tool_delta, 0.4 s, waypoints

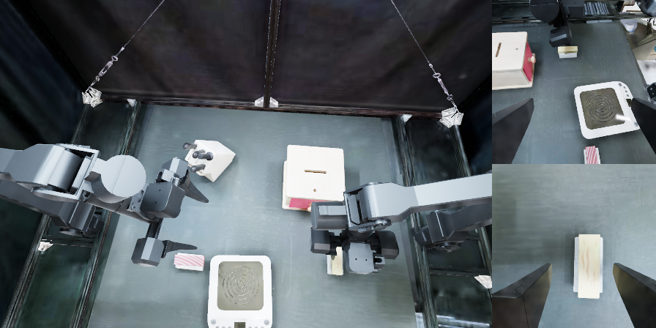R 232 761 111, 1 94 -33, -100 4 9, 54. L -98 554 143, 75 64 -15, -18 -2 -98, 86. Camera 839, -1 90 43, 100 1 0

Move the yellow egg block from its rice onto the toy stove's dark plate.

R487511533499500502492 L500500500500500500501
